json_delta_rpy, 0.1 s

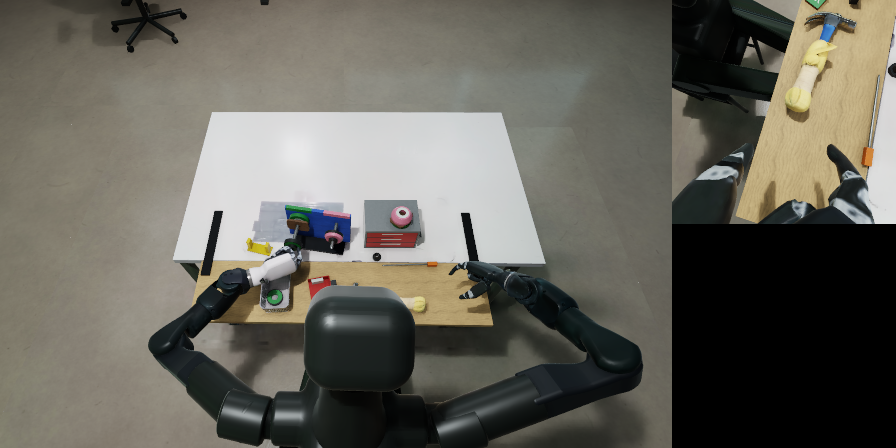R 389 -305 179, -17 47 -87, 95 30 -2, 65, tips 8 80 176, 8 162 189, -5 90 119, -23 94 124, -42 95 121. L 520 199 132, 97 -12 -20, -12 -99 0, 29, tips -14 109 165, -14 163 173, 1 110 113, 22 112 112, 38 116 113. Camera -89 12 1257, 53 4 -85, 4 -100 -1

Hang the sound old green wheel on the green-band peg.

{"right": {"grip": 0.77}, "left": {"position": {"x": 0.4, "y": 0.4, "z": -1.3}, "grip": 0.00}}
